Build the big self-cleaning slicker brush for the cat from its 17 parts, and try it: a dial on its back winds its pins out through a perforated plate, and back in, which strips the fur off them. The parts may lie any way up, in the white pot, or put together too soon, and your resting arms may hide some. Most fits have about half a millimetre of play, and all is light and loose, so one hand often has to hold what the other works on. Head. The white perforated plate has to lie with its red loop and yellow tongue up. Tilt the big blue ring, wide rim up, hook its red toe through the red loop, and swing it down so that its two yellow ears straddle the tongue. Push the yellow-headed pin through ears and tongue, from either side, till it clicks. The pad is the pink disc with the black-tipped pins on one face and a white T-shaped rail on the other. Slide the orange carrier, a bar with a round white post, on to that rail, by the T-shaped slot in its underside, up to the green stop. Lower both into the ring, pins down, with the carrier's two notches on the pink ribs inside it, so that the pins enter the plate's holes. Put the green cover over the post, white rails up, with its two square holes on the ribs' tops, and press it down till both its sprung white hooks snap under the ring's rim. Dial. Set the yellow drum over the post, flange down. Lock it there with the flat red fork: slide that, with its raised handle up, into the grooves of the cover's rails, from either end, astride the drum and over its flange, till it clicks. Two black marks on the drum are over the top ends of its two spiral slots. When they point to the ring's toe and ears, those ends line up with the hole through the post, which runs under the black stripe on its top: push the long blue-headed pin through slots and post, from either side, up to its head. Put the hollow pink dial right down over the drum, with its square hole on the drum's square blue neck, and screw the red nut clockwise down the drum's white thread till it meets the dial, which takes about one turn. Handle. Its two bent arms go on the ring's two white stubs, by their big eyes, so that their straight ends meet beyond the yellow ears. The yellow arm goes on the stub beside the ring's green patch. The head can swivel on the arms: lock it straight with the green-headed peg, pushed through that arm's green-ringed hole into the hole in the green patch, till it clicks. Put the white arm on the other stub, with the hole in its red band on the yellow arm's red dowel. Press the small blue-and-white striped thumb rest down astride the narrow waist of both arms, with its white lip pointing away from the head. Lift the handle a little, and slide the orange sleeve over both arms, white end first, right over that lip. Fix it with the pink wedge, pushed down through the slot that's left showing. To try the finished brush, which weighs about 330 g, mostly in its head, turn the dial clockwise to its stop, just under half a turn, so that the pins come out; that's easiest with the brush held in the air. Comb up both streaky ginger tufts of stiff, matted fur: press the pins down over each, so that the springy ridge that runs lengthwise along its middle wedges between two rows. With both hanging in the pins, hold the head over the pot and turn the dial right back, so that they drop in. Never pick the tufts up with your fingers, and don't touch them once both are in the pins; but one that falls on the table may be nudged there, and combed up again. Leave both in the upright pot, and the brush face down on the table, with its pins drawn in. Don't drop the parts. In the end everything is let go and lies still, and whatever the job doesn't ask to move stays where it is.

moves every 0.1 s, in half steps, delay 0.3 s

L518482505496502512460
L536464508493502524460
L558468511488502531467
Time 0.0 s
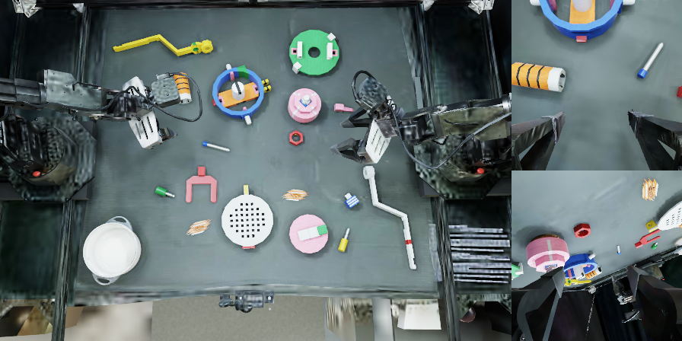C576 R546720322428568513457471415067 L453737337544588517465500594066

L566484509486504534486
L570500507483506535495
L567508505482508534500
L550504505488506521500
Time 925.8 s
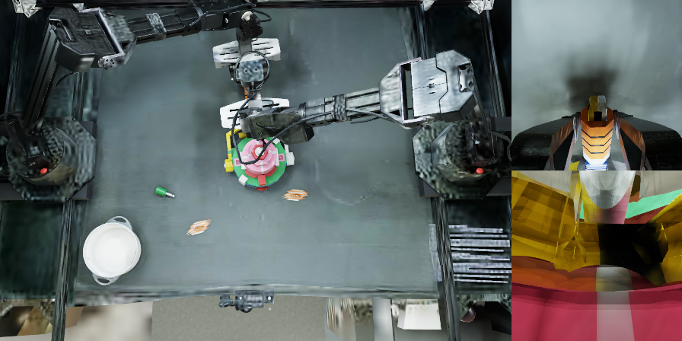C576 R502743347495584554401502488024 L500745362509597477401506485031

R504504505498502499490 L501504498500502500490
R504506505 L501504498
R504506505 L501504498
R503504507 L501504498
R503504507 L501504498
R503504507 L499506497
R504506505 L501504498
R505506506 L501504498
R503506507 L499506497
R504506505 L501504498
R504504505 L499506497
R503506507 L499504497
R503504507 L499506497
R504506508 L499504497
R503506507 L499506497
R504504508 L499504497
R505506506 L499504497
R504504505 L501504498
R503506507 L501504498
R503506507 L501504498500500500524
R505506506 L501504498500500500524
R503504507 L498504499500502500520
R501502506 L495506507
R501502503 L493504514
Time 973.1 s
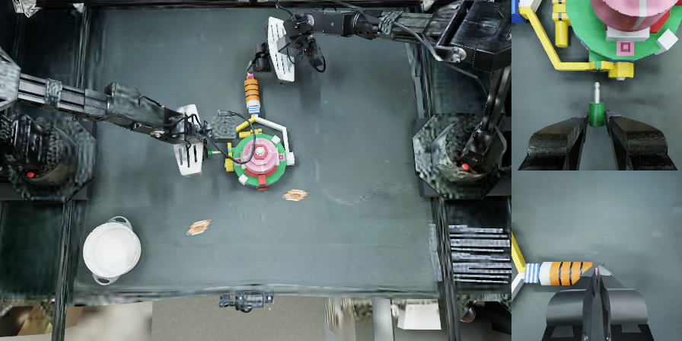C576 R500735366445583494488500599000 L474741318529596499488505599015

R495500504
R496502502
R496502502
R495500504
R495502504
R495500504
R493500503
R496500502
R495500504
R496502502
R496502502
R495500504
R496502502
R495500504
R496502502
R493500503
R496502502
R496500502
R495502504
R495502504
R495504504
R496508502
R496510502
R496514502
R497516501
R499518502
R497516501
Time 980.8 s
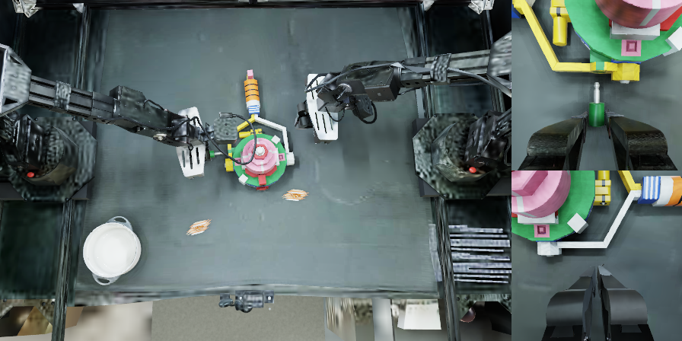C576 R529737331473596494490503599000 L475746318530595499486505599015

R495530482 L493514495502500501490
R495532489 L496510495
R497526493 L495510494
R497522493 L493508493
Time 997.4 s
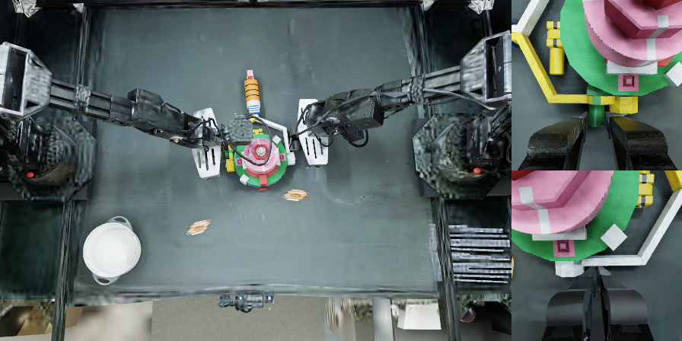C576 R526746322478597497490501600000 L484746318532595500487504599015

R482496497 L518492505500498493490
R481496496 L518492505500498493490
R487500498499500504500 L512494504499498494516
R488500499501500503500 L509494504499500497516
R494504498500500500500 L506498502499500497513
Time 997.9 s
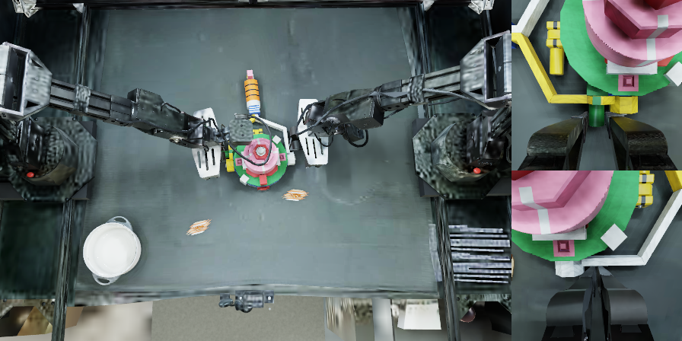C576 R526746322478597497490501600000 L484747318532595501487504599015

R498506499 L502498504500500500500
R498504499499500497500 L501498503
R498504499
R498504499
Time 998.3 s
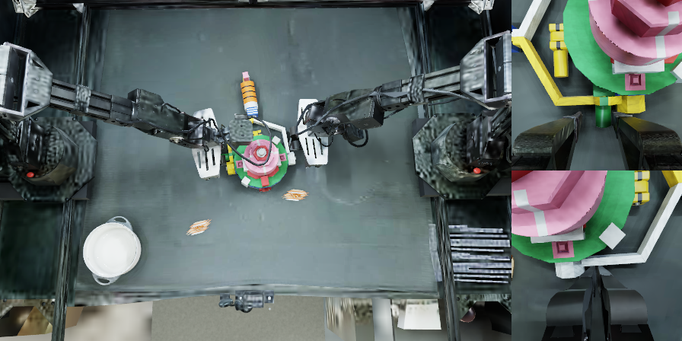C576 R526746322478597497490501600000 L484747318532595501487504599029

R496504499
R493504500
R494504501
R493504500
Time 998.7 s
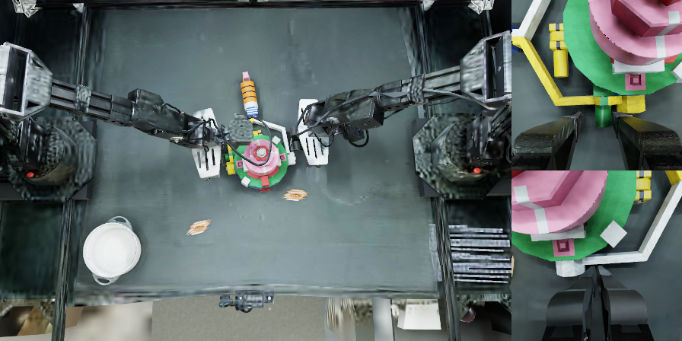C576 R526746322478598497490501599000 L484747318532595500487504599029

R493502500
R494502501
R494504501
R493502500
R496504499
R494502501
R494502501
R494502501
R494504501
R494504501
R496502499
R494500498
R496500499
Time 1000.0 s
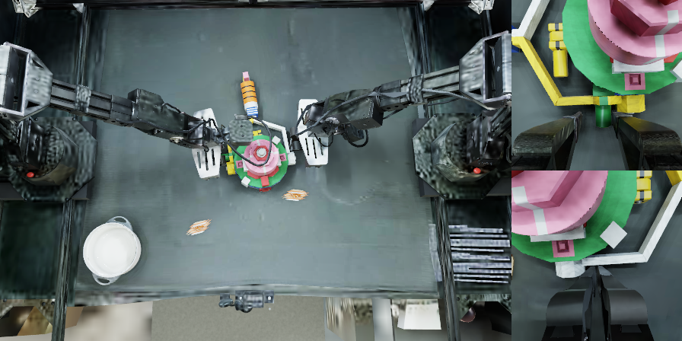C576 R526746322479598497490501599000 L484747318532595500487504599029

R494500501
R496502499
R496502499
R496502499
R496502499
R494500501
R509494501 L488482499500498500500
R519482504500498500500 L475466497500494500500
R520474514500486500500 L472446498501480503500
R516470523501476498500 L477438498498466506500
R512474532499472497500 L487442494500460507500
R503474534498470499500 L502444489499458504500
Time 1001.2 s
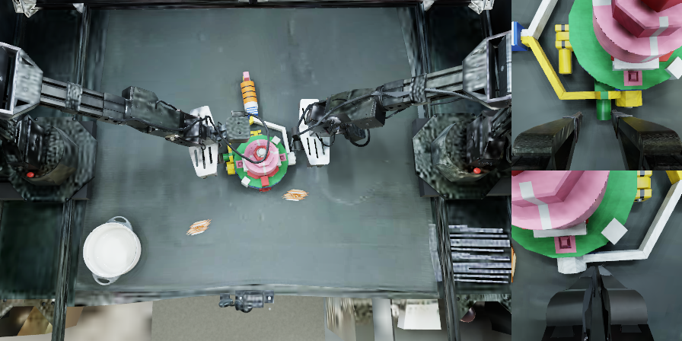C576 R527744322479598496485501599000 L481741319532595502481505598029

R492472536499470502500 L511454488499460504500
R487472537501470503500 L515458489498460503500
R483474539501470503500 L517462490498460503500
R481478538499470502500 L517466490498458506500
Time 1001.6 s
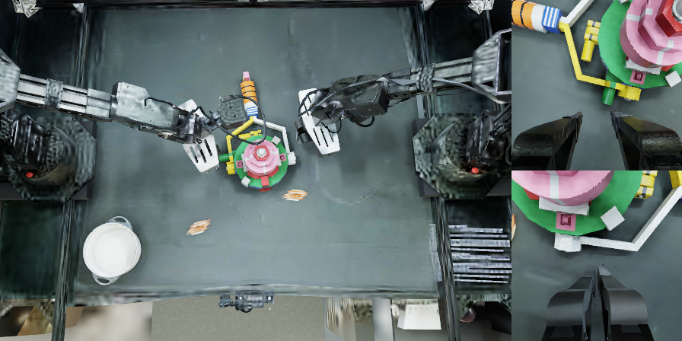C576 R530741327482598492465502594000 L479732319526596508454505589029

R478482543499470502500 L521470488498458506500
R478486543500470500500 L521476488498458506500
R477488545500470500500 L521480488497458505500
R475488543500468500500 L525478488497458505500
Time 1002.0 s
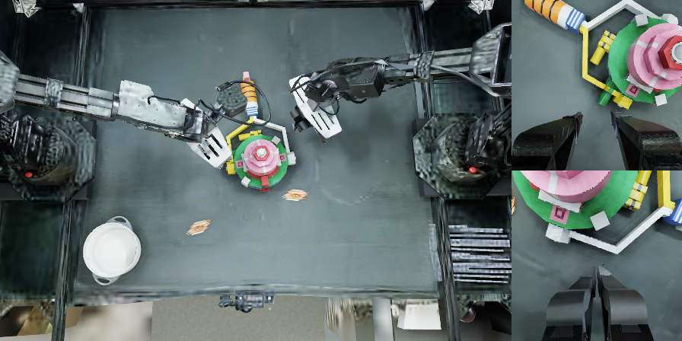C576 R527737332483598488446501584000 L481725318521597512431506572029

R472486544499468502500 L528480488497458505500
R472488544500468500500 L526484487497458505500
R469488542500470500500 L526486487495458504500
R469490542502468501500 L526486487496458502500
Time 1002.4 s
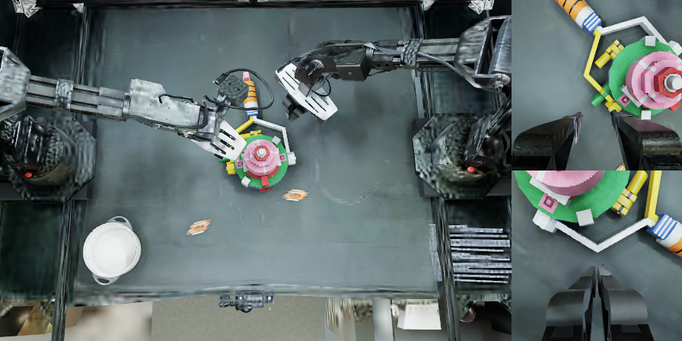C576 R523735339486598485429501571000 L485721318515598514414506550029

R469490542502468501500 L528486488495458504500
R464490541501468503500 L528486488495458504500
R465492539502468501500 L527486489495456504500
R465492539502468501500 L527488489496456502500
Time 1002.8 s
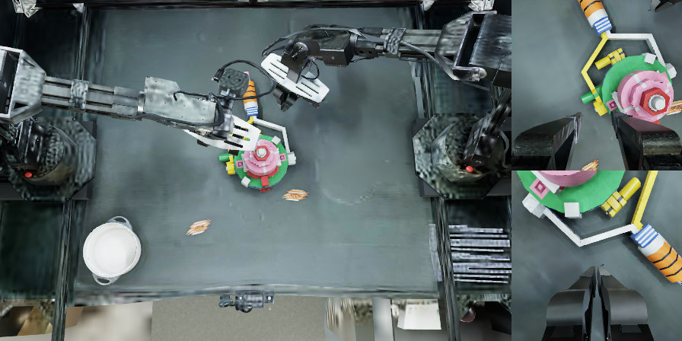C576 R519734344490598483416501554000 L489718316510599513403506525029

R465492537502468501500 L526492491494456501500
R464492538501468503500 L526494494494456501500
R463494535501468503500 L525498495494454501500
R464496534501468503500 L526500498494454501500
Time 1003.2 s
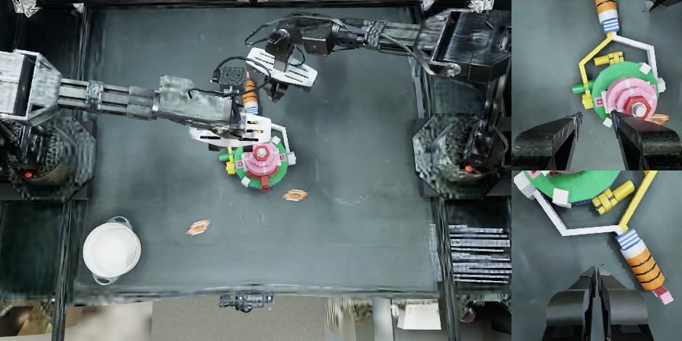C576 R513733349495598481406502535000 L493715314506599511400506498029

R464496531502468504500 L525502495494454501500
R468498529503468502500 L525502495496454499500
R467498523503468502500 L523502494496454499500
R465502519501468503500 L526502494494456498500
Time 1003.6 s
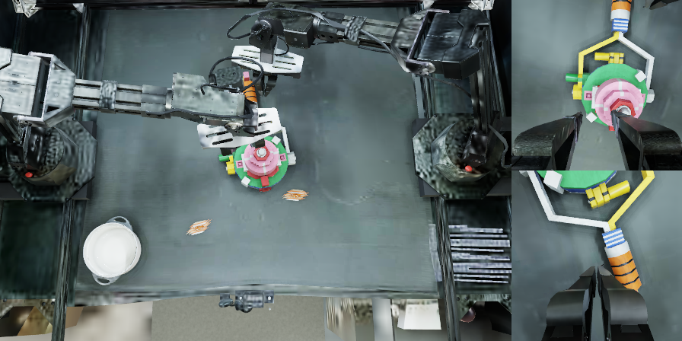C576 R507734353498598480401501514000 L498714313503600508405505470029

R465504515501468503500 L522504496493456500500
R469504510502470504500 L523502499496460499500
R474498506502476504500 L516502499497470501500
R481494504502488504500 L514506497497472501500
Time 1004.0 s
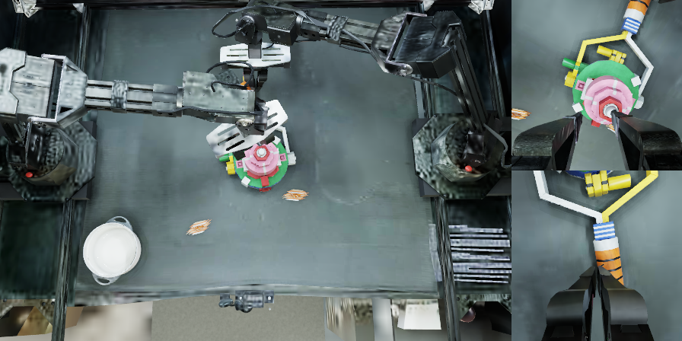C576 R502736357503598480400502495000 L502714312502600505417505444029

R488490504502494504500 L514504497497470498500
R491488506 L516506499497470498500
R492488504 L516506501498472499500
R491486506 L516506499498474499500
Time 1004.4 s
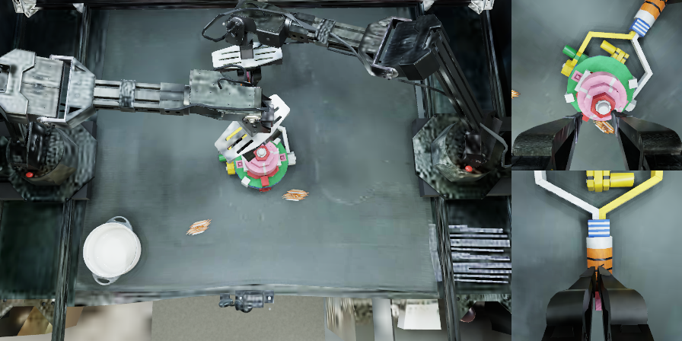C576 R500737357505598480401502485000 L504715312502600502429503429029

R493490503 L516506499498474499500
R492488504 L513506499498478499500
R492488504 L508506498498486499500
R492488504 L506504499498494499500
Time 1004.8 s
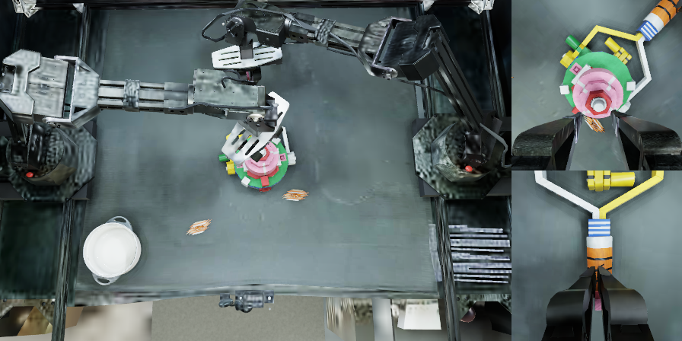C576 R500737357505598480401502485000 L506715312503600501442503419029

R492488504
R492488504
R491488503
R492488504
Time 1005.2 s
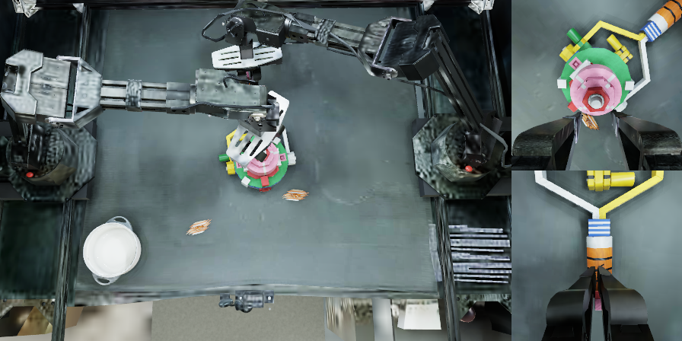C576 R500737357505598480401502485000 L508716312504600501446503416029

R493490503
R495492504
R494492501
R495492504
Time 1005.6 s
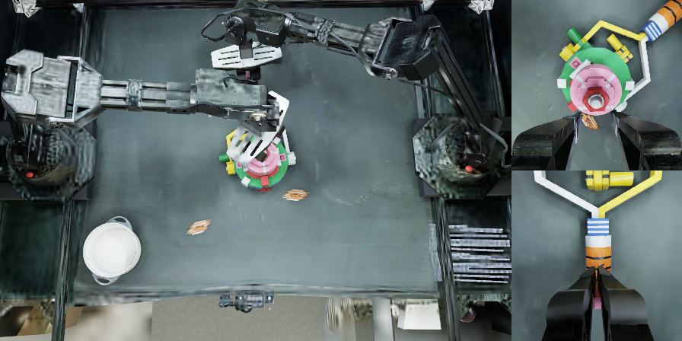C576 R500737357504598481401501485000 L508716312504600500446502416029

R495490504
R495492504
R493490503
R494492501
R494492501
R494492501
R496490502
R495492504
R494490501
R496492502
R496492502
R496492502
R498492503
R496494502
R496492502
R496492502501500503540 L499510502500500500538
R497492501501500503540 L498518503500498500538
R496492502501500503540 L496528502502500501524
R496494502501500503534 L492536502501500503506
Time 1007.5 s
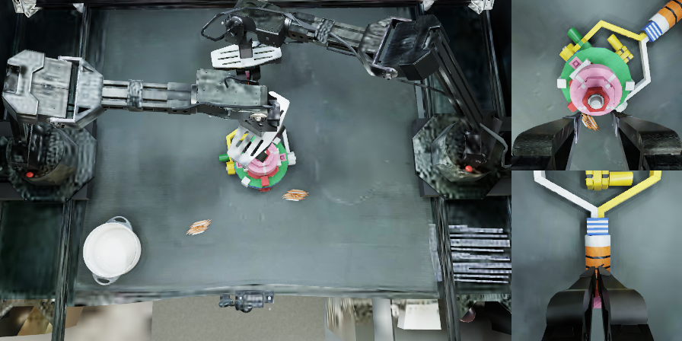C576 R500737357504598481401501485010 L508716312504600500446502416042

R497506501502500501521 L490538500
R500520500500500500509 L490538500
R500524500 L491536503
R503528502 L489534502
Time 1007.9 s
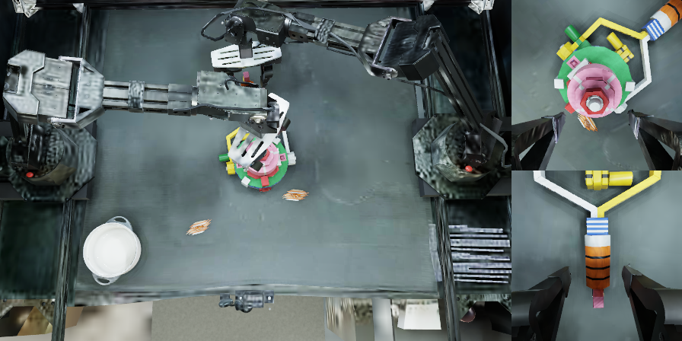C576 R499737357504598481401501485063 L508719312505600501447503415066

R504528498 L492528502
R504528498 L493528500
R506528499 L492526502
R506524499499500502500 L492524502
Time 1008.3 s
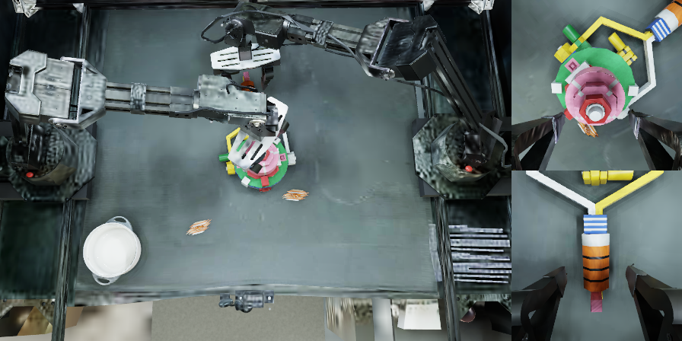C576 R499741358504598481401501485063 L508723312505600501447503415066

R506520499 L492522502
R503514499 L492518502
R504512501 L492516502
R506514502 L492518502
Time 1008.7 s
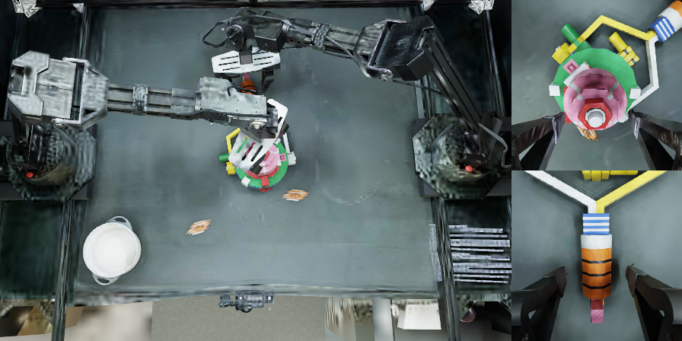C576 R499744358503598481401500484063 L508725312505600501447503415066

R506518502 L492520502
R505514503 L490520500
R504512501 L491518503
R504508501 L492512502
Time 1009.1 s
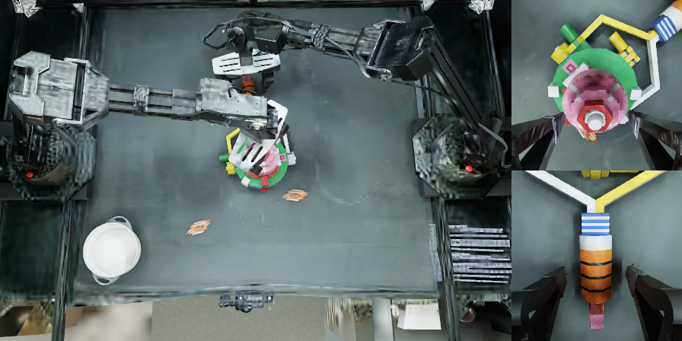C576 R499746358503598482401500484063 L508727312505600501447503415066

R506504502 L491512499
R506504502 L492512502
R503504502 L491514503
R503502502 L492512502
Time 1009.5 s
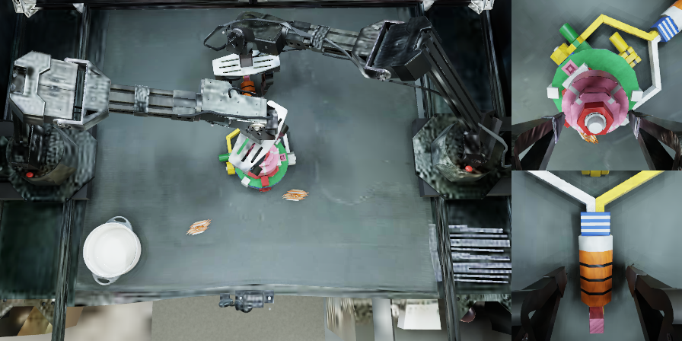C576 R499747358503598481401500484063 L508727312505600501447503415066

R503500502 L492512502
R503500502 L492512502
R503500502 L490510500
R503500502 L492510502
R503500502 L493508500
R503500502 L494506501
R506502502 L494506501
R505500503 L494506501
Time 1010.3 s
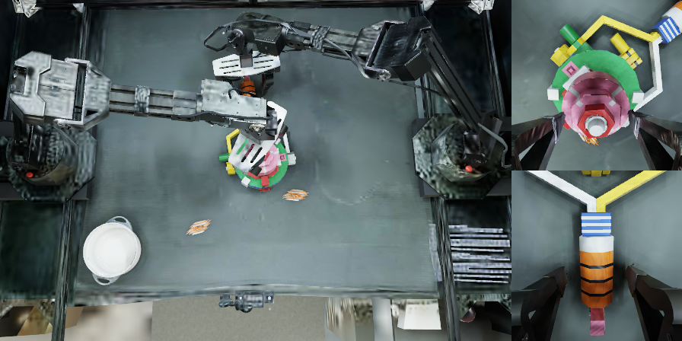C576 R499747357503598481401500484063 L508728312504600501447503415066

L494508501
L494508501
L494506501
L494506501
L494506501
L494508501
R501496503 L494508501
L494506501
L494506501
R499498502 L494506501
R498496503 L494506501
R497496501 L494506501
L497504501
L497504501
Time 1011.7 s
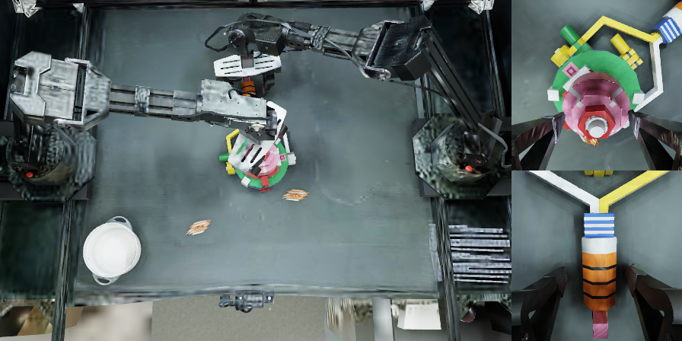C576 R500748357503598481401500484063 L507728312504600501447503415066

R498496503 L497508501
L497510501
L497510501
R497496501 L493508503
R497496501 L496506502
R497496501 L496506502
R497496501 L494506501
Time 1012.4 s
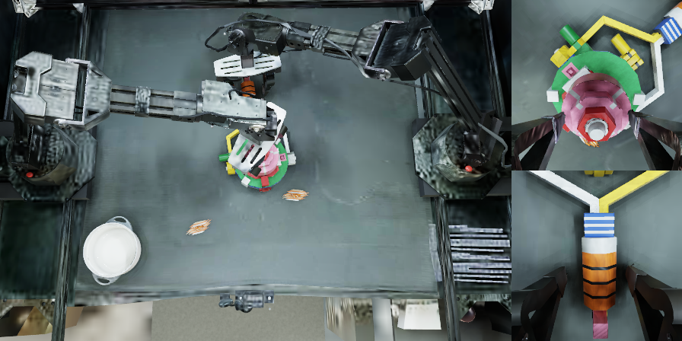C576 R500748358503598481401500484064 L507729312504600501447503415066

L494506501
L494506501
R497496501 L496506499
L494506501
L496504502
L497504501
L494504501
L497504501
L497504501
L494506501
R497498501 L496506502
L494506501
L496506502
R499498502500500500460 L496506502502500501460
R499498502500500500460 L494504501502500501460
R498498499500500500460 L496504502502500501460
R500498500500500500469 L494504501501500503460
R499498502500500500470 L496506499501500503460
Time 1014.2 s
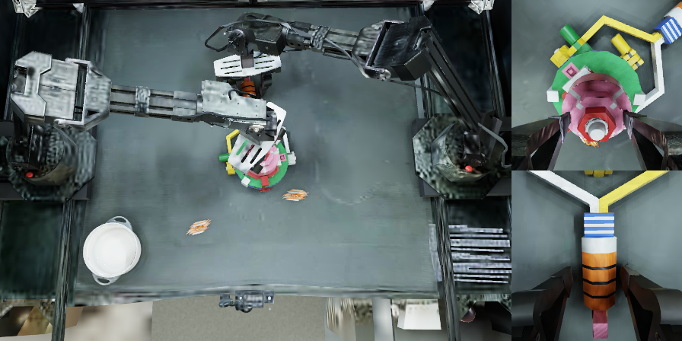C576 R500748358503598481401500484032 L507729312504600500447503415051

R500500500500500500470 L496506502501500503460
L496506499
L497506501
L496504502
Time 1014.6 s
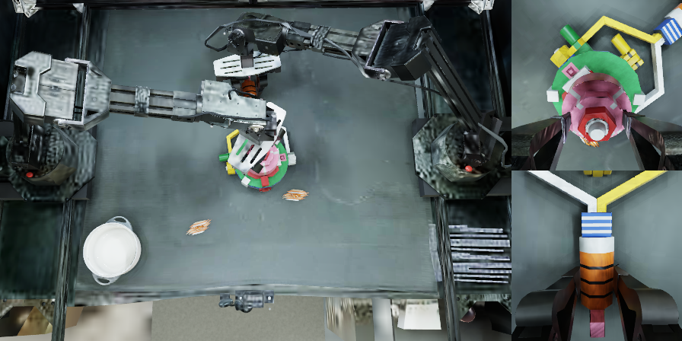C576 R500748358503598481401500484032 L507729312504600500447503415051

L496506502
L496506502
L496506502
L496504502
L497504501
L498506503
L496506502
R500488500 L497492501
R500474500 L496480502
R499466502 L499466502
R498460499 L502456501
R499456502 L504448501
R498454499 L502444501
R500456500 L502440501
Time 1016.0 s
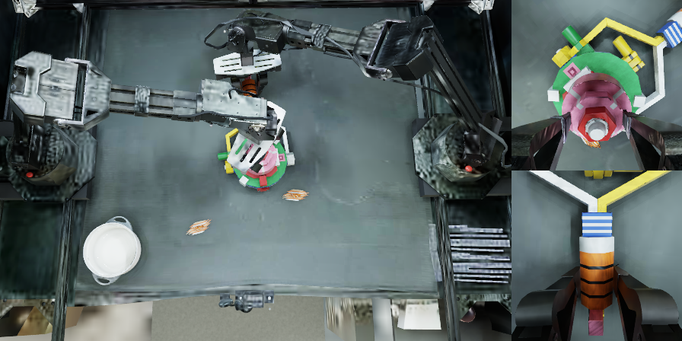C576 R500744358503598481401500485032 L506727312502600501447501415051

R498456499 L503438499
R500470500 L503452499
R500480500 L504464501
R500490500 L504472501502500494490
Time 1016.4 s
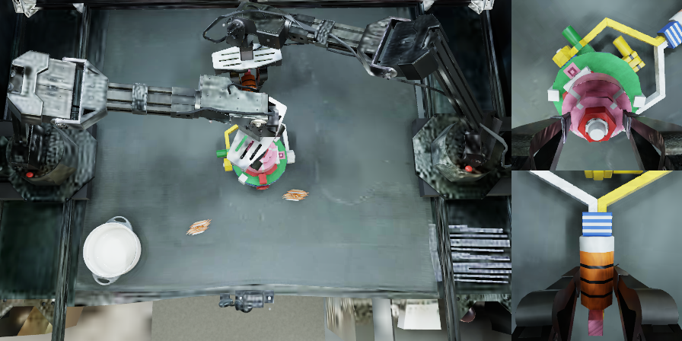C576 R500738358503598481401500485031 L506721312501600501447501415051

R502492501 L503474499
R500492500 L503474502
R500492500 L503474499
R500496500 L503476499
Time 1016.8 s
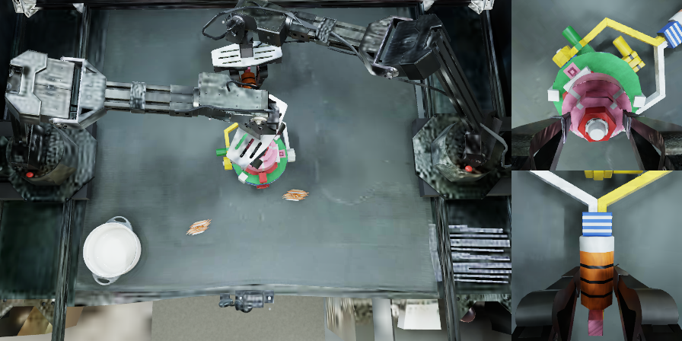C576 R500737358503598481401500485031 L506720312501600501447501415051

R498494499 L503476499
R497494498 L503476502
R498494499 L503474499
R498496499 L503480499
L503482499
L503482499
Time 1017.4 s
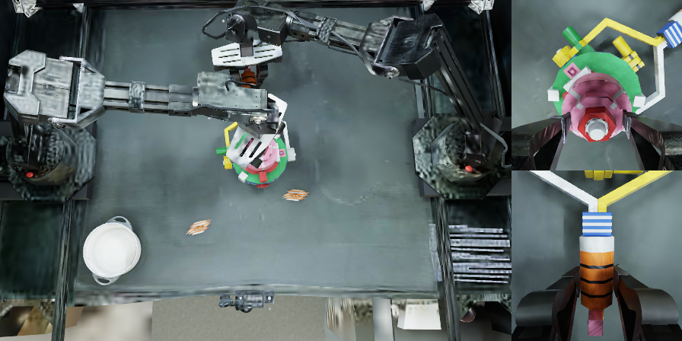C576 R500736358503598481401500485031 L506719313502600501447502415051

L504480501
L503482499
L503484499
L503482499
L504482501
L504482501
L504482501
L504482498
L504482498
L504484501
L504486501
L503486499
L503486499499528497490
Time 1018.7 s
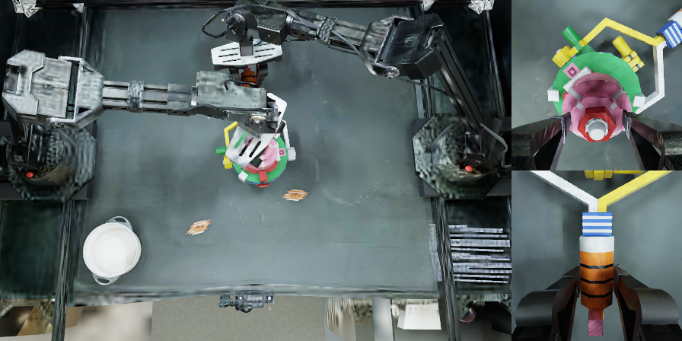C576 R499736358503598481401500485031 L506718313502600501447502415051

L502488501499554497490
L502486501499588497490
L501490498499608497490
L504488501499620497490
L504492505498622499490
L505492506498622499490
